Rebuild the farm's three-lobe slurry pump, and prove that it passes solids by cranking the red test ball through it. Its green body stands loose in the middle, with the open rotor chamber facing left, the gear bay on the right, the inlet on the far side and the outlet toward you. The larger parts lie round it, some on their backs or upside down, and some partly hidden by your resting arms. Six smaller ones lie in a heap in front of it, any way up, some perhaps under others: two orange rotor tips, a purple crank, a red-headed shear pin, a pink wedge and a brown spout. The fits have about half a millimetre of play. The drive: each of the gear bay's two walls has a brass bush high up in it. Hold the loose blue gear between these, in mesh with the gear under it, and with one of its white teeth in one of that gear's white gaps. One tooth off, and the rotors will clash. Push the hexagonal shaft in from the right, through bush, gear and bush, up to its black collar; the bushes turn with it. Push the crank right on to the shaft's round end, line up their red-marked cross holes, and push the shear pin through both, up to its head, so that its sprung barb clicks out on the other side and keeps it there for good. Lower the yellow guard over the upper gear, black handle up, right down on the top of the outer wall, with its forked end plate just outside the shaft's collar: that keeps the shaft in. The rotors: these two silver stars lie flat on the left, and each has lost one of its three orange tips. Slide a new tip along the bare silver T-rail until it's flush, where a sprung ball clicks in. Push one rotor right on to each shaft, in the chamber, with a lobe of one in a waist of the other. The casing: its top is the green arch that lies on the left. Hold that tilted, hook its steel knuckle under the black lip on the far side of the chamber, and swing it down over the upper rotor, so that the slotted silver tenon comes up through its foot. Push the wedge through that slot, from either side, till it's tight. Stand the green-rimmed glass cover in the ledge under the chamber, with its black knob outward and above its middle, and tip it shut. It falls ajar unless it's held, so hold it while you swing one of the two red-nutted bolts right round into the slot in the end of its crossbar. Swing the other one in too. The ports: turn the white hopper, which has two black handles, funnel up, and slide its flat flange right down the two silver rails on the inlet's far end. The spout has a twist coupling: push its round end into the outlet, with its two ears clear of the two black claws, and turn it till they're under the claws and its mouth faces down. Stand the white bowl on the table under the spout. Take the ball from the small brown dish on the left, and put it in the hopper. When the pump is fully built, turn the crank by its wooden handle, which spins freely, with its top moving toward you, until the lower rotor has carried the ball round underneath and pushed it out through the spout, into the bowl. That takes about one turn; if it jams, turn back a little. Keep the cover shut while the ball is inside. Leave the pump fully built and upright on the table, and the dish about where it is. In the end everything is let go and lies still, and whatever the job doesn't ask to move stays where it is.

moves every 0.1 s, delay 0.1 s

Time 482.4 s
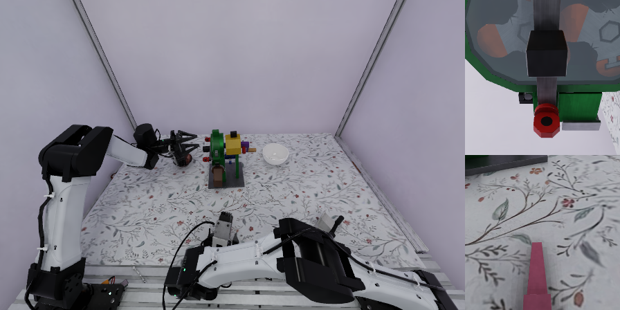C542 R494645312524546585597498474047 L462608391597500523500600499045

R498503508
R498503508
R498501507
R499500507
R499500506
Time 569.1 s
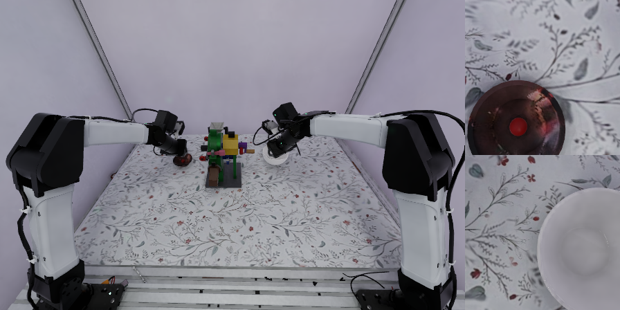C542 R539622387482586548588492547038 L440628396513581557599494485035

R499494498 L489520499493491505500
R500498499 L490521498493492505500
L489521498494492505500
L490520498494492505500
L490518499494492504500
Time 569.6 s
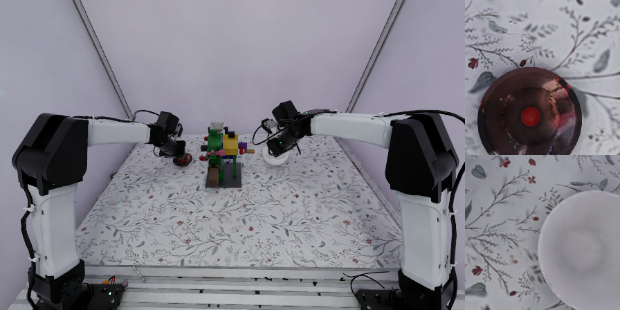C542 R539620386483585549587490548038 L437631395507585553600496493035

L492515500495494504500
L494513500497496504500
L495513500497497504500
L495512501498498503500
L496512501498498503500
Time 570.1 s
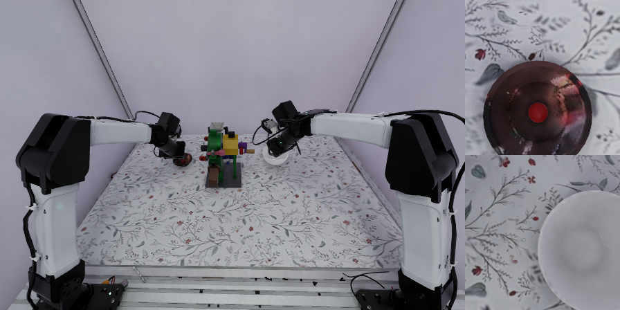C542 R539620386483585549587490548038 L436632394504586551600497498035

L496512501498498503500
L497511501498499503500
L498507501
L499502501
L500497501
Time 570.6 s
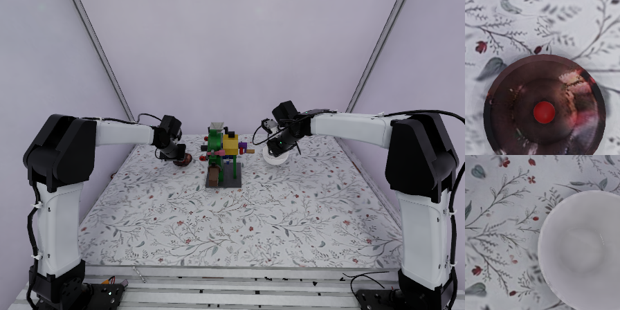C542 R539620386483585549587490548038 L435636394501587549600499499035

L500497501
L501498500
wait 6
R497510507500501500500
R494520514500502500500
R491530520501503500500
R489538525501504500500
R491536521500504500500
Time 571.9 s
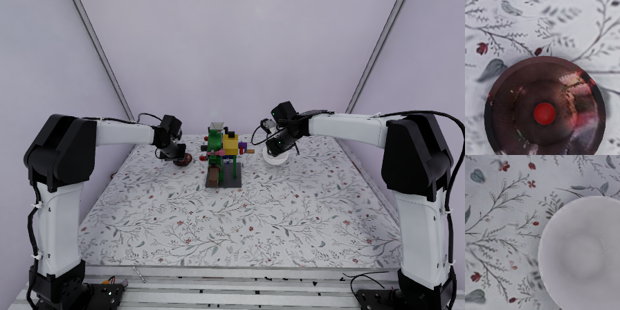C542 R538624389483585550587489548038 L435636394501587549600500499035

R492532519500504500500
R493524519502504500500
R493519520503504501500
R494521518502503500500
R495523515
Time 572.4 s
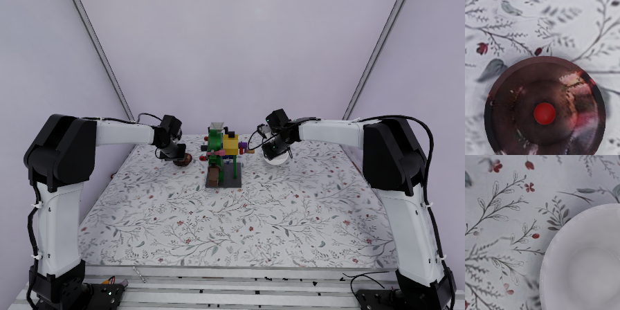C542 R536630392484585550588489546038 L435636394501587549600500499035

R496522514
R497519512
R498518511
R498518512
R498519513
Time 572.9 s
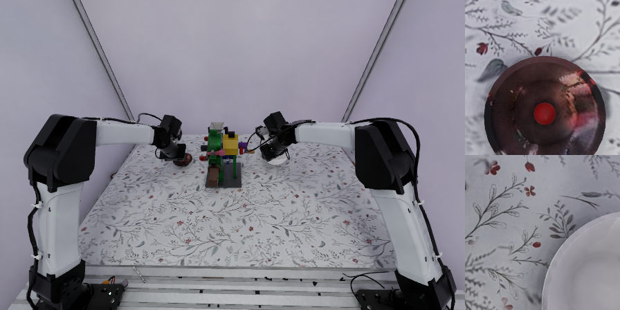C542 R535634395484585550588489546038 L435636394501587549600500499035

R498520513
R499519511
R500516509
R501514508
R501512508
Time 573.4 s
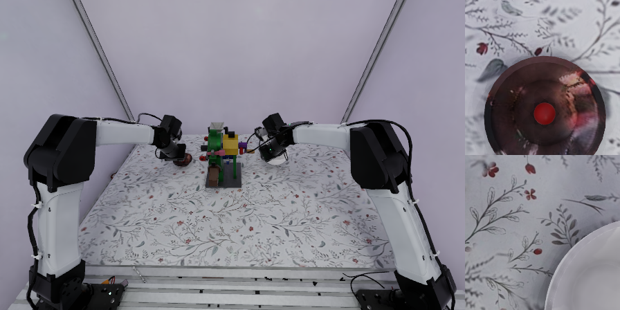C542 R534636396484585550588489546038 L435636394501587549600500499035

R501512508
R501512506
R502509504
R502503502
R501498502
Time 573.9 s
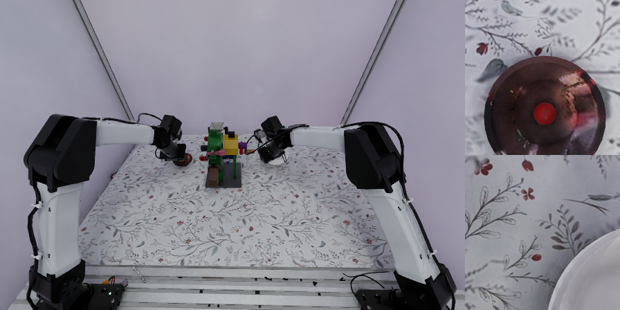C542 R534640397485585550589489545038 L435636394501587549600500499035

R499496502
R499497501
hold
hold
hold
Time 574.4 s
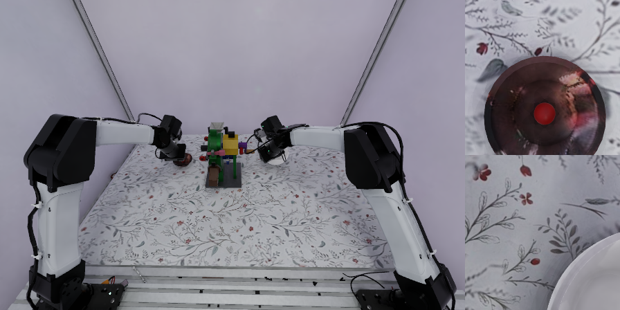C542 R534639398485585551589489545038 L435636394501587549600500499035

R500500499500500500495
R500500499500500500495
R501500499500500500490
R501500499500500500490
R501500499500500500490
R500500498500500500490
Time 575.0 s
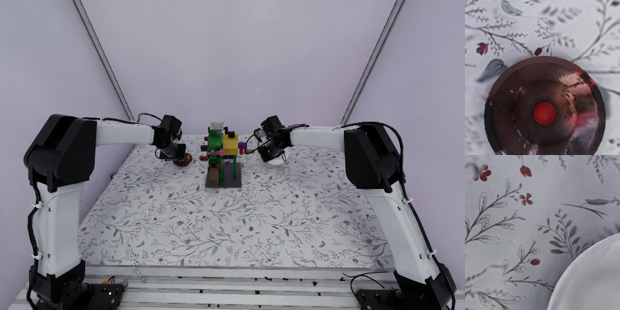C542 R534639398485585551589489545023 L435636394501587549600500499035

R501501498500500500490
R501501498499500500490
R501501498499500500492
R501500498499500500494
R500500497499500500495
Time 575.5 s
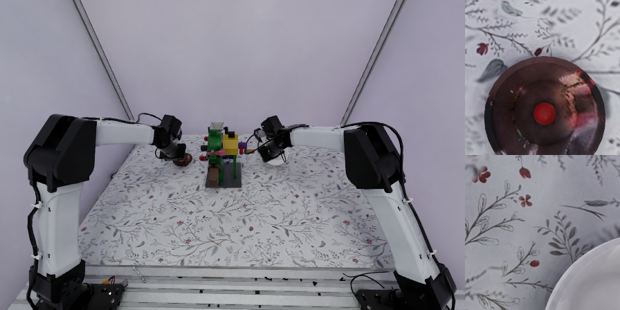C542 R534639398485584552589489544008 L435636394501587549600500499035

R500500497499500500495
R500500497499500500495
R501500498499500500505
R501500498
R501500498
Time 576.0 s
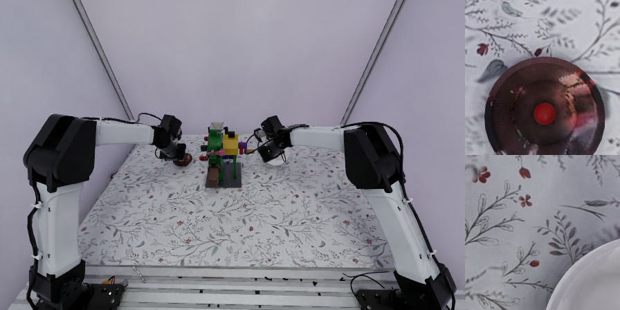C542 R534639398485584552589489544008 L435636394501587549600500499035

R500500498
R501500498
R501500498
R501500498
R500500497
R500500498
R500501498
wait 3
R500486498
R501471497
R502459486499495500500
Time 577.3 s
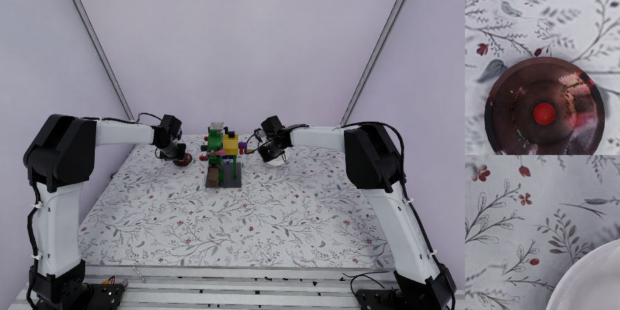C542 R534639397486585550589489544008 L435636394501587549600500499035

R502448479501491501500
R500442474504488502500
R499442471506485503500
R496453480508486503500
R492463477507484502500
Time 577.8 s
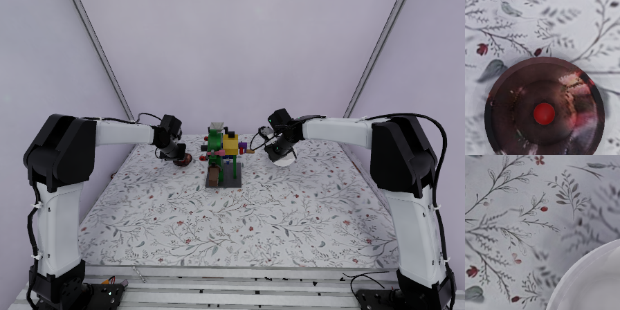C542 R538627385483588543586492551008 L435636394501587549600500499035

R489470474506482502500
R487474477506483501500
R480469475507482502500
R475466474508481503500
R476470477507483503500
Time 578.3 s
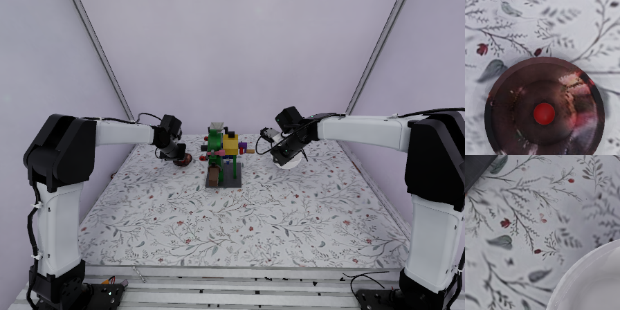C542 R539621372477589539578492563008 L435636394501587549600500499035

R473473474507483503500
R471475473507482503500
R473480476506484503500
R470479474506483503500
R468478474506483504500
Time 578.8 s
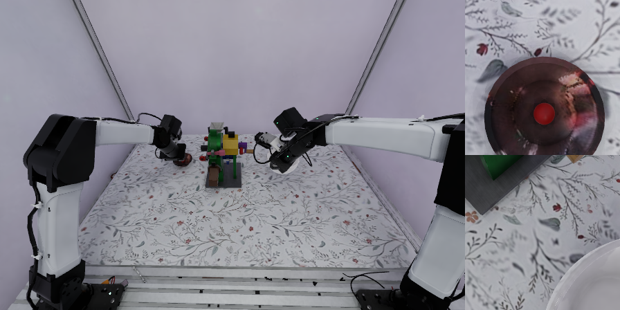C542 R532616358470589535565493575008 L435636394501587549600500499035

R472480477506485503500
R469479473506484503500
R468479472506483504500
R472481476506485504500
R470481473505484504500
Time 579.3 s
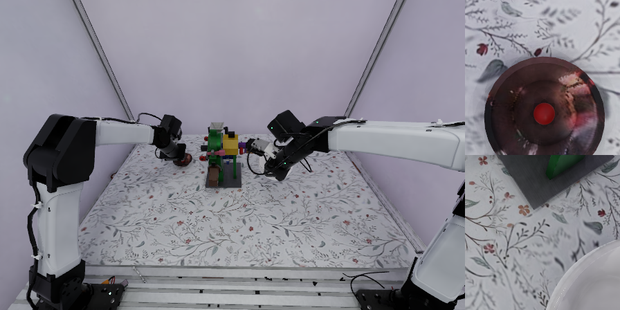C542 R524613347465589530554493584008 L435636394501587549600500499035

R469480471505484504500
R471482475505485504500
R469481471505484504500
R469481470505484504500
R472482474505485504500
